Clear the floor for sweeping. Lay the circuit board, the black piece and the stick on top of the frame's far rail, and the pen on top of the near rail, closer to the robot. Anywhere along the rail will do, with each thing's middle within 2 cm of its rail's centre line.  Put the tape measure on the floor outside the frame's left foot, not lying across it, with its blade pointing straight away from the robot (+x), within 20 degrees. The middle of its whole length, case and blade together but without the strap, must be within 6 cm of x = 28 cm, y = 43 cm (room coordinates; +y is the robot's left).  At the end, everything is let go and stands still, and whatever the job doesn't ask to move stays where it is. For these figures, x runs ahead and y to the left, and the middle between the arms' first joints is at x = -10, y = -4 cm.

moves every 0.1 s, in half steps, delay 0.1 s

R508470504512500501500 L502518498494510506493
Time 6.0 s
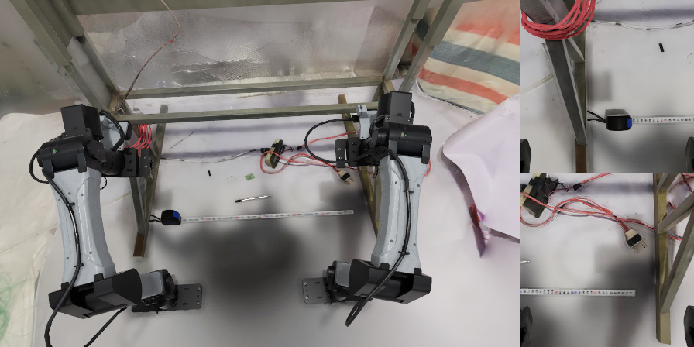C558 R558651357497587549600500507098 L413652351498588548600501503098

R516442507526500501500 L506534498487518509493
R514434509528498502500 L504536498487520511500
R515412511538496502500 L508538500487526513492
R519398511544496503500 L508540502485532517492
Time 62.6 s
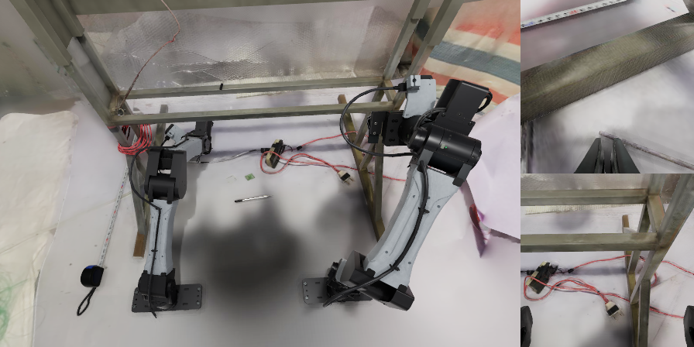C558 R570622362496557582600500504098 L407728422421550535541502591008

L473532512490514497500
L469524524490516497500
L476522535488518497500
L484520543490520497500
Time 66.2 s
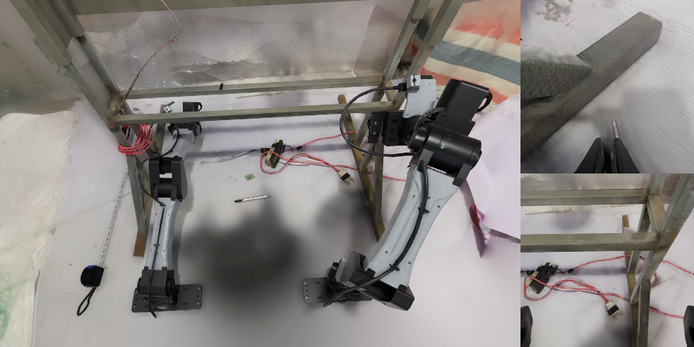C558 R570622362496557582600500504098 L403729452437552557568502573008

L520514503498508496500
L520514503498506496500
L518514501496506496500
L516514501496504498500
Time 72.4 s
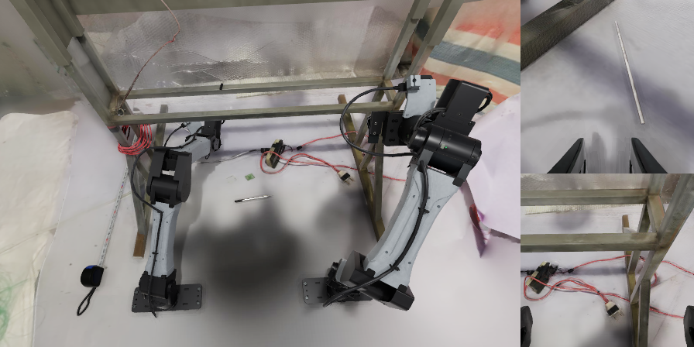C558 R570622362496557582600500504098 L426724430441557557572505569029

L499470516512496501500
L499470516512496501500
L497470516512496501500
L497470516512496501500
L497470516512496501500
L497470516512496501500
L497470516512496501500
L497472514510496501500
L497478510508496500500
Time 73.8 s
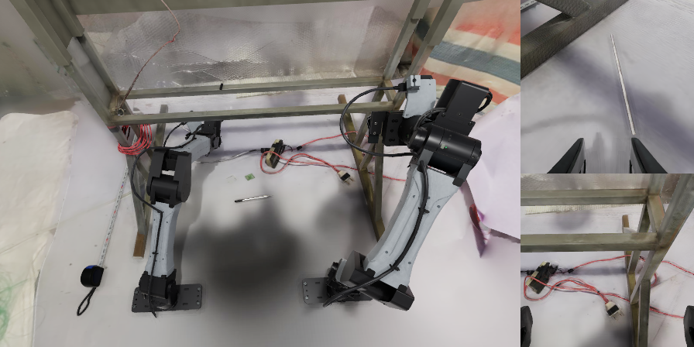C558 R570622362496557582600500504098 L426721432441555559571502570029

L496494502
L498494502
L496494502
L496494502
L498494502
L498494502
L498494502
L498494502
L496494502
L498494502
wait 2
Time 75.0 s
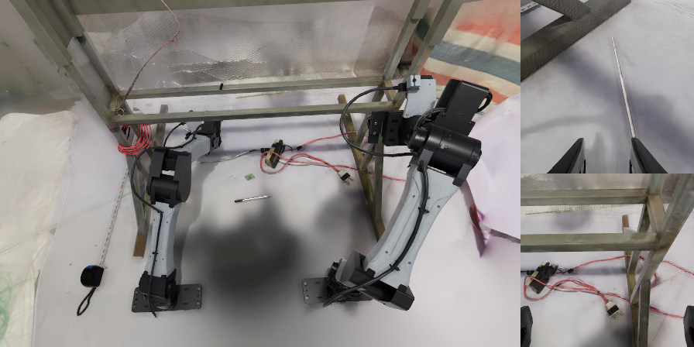C558 R570622362496557582600500504098 L426720432440554559571502571029

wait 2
L481512521498500500500
L462524540
L458534540494500502500
L442550541490500503500
L435552548488500503500
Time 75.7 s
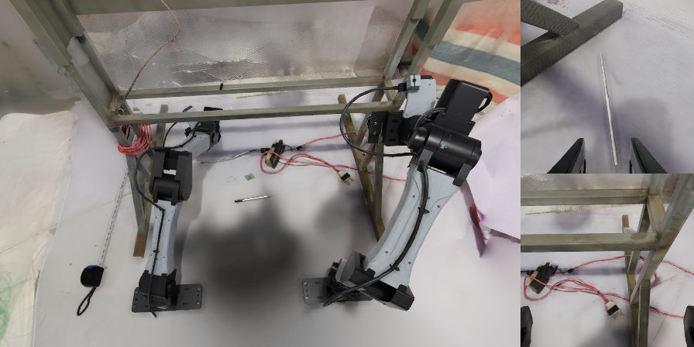C558 R570622362496557582600500504098 L424720439440552560570499571029

L443546549490502501500
L451542543492502500500
L462540534492504500500
L470540528492504500500
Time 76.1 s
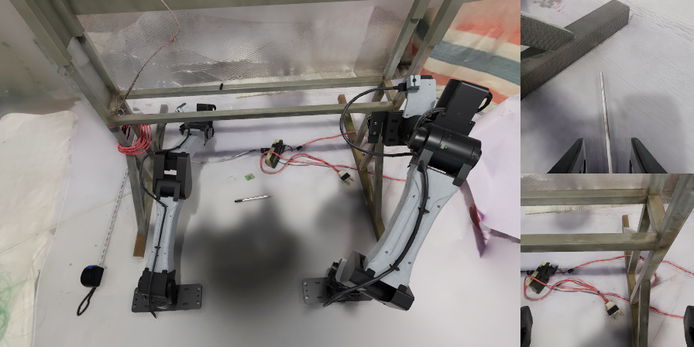C558 R570622362496557582600500504098 L416725447438552559569500573029

L477546517492504500500
L479550509492504500500
L482546503492502500500
L484540501494502500500
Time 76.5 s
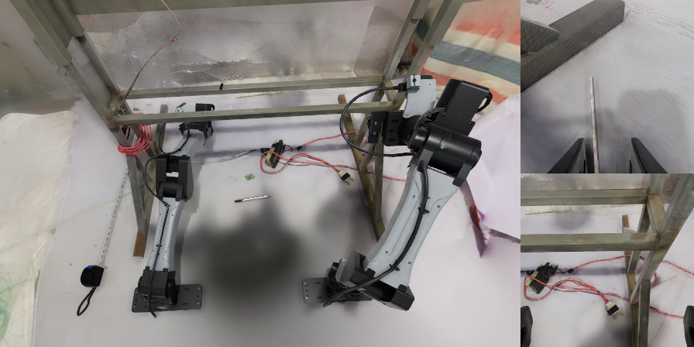C558 R570622362496557582600500504098 L415728451438552559569500572029

L484542497492502500500
L488530493492502500500
L492518494490502497500
L490518491490502497500
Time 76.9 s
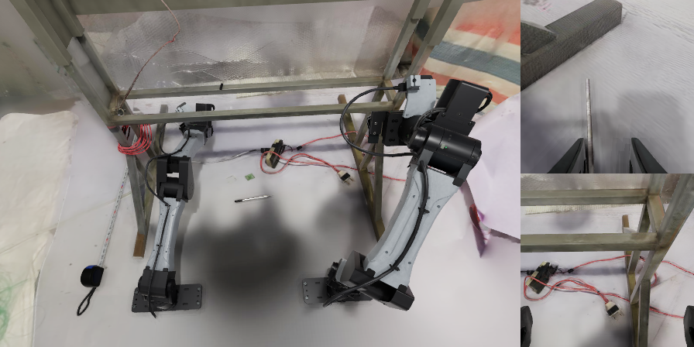C558 R570622362496557582600500504098 L415728451438552559569500572029

L492518496492502498500
L492520496494502498500
L492520498
L492520496
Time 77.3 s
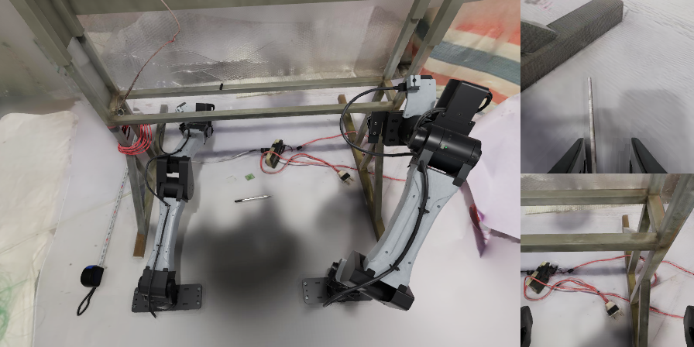C558 R570622362496557582600500504098 L415728451438552559569501572029

L490520495
L490520495
L492520496
L492520496
L490520495
L490520495
L492520496
L490520495
L490530495
L490538495
L490546495494502498500
L490550493492502500500
L491538489490502499500
L491520489490502499500
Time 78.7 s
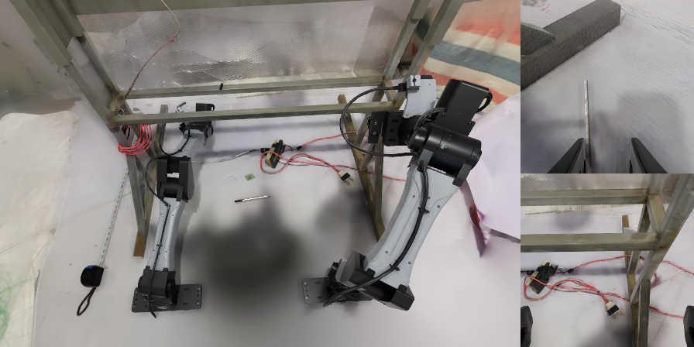C558 R570622362496557582600500504098 L415728452439551560569499572029

L491520489490502499500
L491520489490502499500
L491520489490502499500
L491520489490502499500
L491520489490502499500
L491520489490502499500
L491520489490502499500
L492518492492502498500
L492516492492502498500
L492516494494502498500
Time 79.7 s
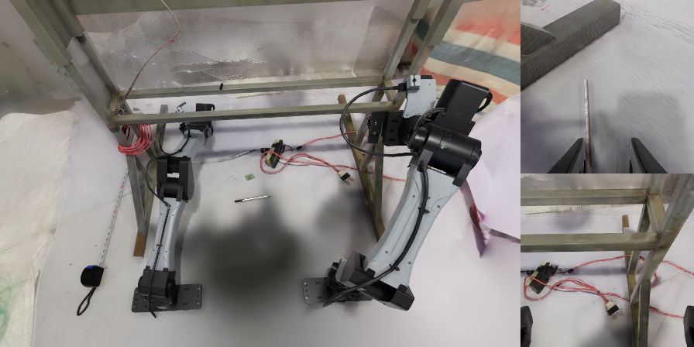C558 R570622362496557582600500504098 L415728452439551560570500572029

L492516494494502498500
L492518494494502498500
L492518492494502498500
L490518491492502498500
L492518492492502498500
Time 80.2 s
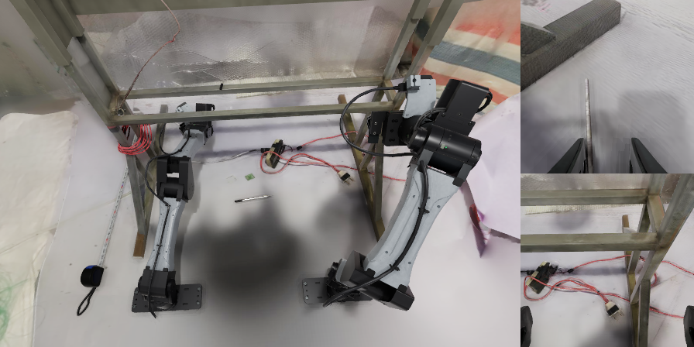C558 R570622362496557582600500504098 L415729452439552560570500572029

L492518494494502498500
L492516496
L492518494494502498500
L492528494494502498500
L492536494494502498500
L492542494494502498500
L492542492492502498500
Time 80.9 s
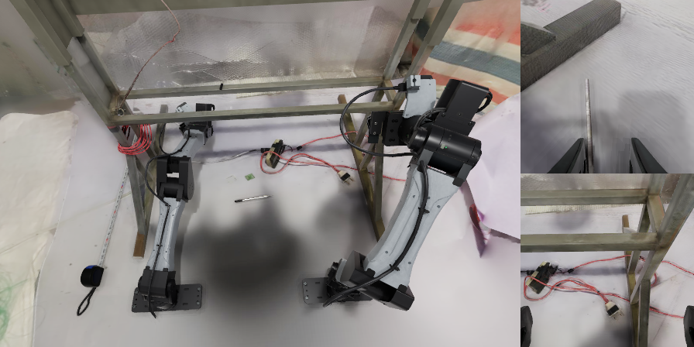C558 R570622362496557582600500504098 L415729452438551560570500572029

L492530492492502498500
L492518492492502498500
L492518492492502498500
L492518492492502498500
L492516494494502496500
L492516494494502496500
L492516494494502496500
L492516494494502498500
L492516494494500498500
L492516494
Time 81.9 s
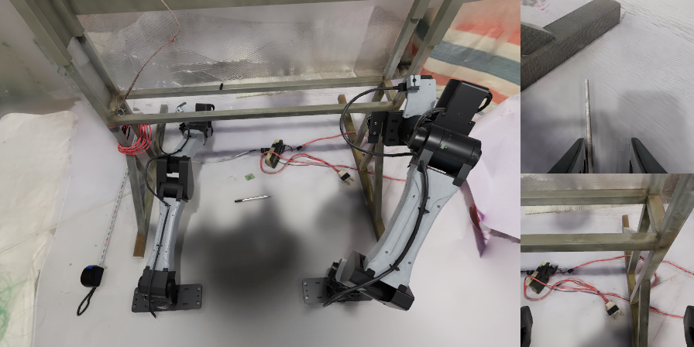C558 R570622362496557582600500504098 L415729452439552560570500572029

L492516496
L494516496
L494514498
L494516498
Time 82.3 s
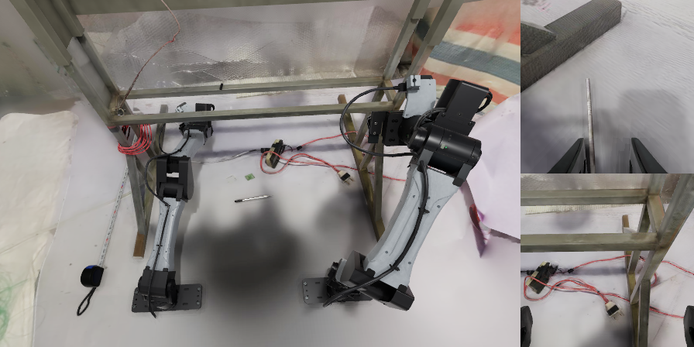C558 R570622362496557582600500504098 L415729451439552559570501571029

L494514498
L494514498
L494514498
L494514498
L494514498
L496508498498500498471
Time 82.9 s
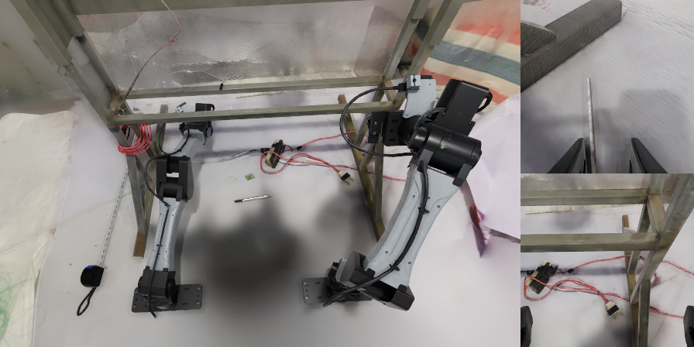C558 R570622362496557582600500504098 L415729451439552559570501571029

L500500500500500500471
L502500500500500500491
L506502500
L506496500
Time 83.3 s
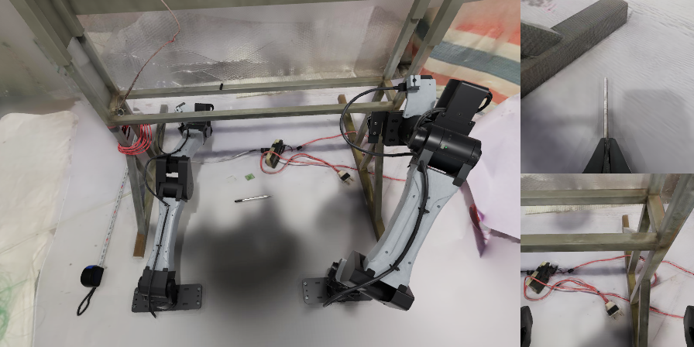C558 R570622362496557582600500504098 L414728451438552558569502572001

L508490502
L508490502
L508490502
L508492504
L508492504
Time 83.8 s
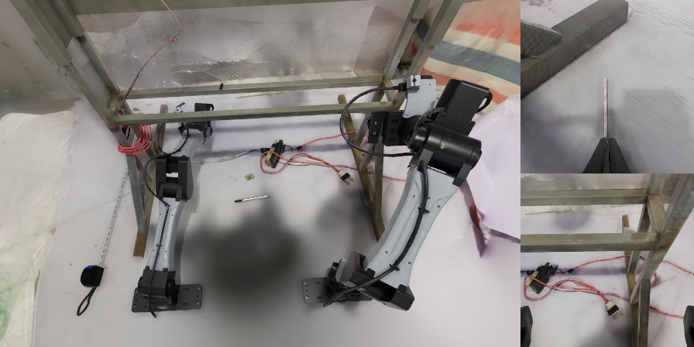C558 R570622362496557582600500504098 L414728451438553558569502572002

L508490504
L508490504
L508490504
L508490504
L508490504
L508490504
L508490504
L506490504
L506490504
L518442505510500501499
L530394506516500501499
L547356485516498501499
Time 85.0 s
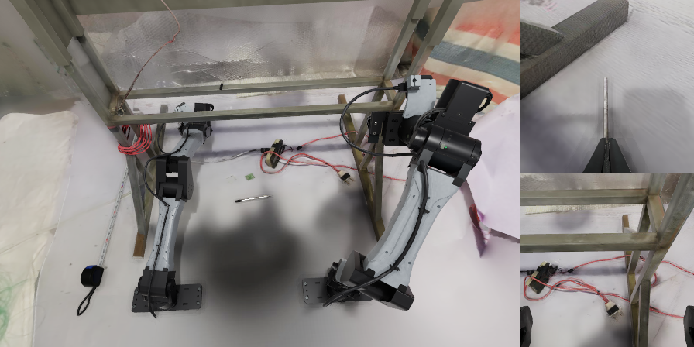C558 R570622362496557582600500504098 L414728450438554557569504572002

L541364488518498501499
L553340477522496505499
L554366459520494507499
L556396439516492507499
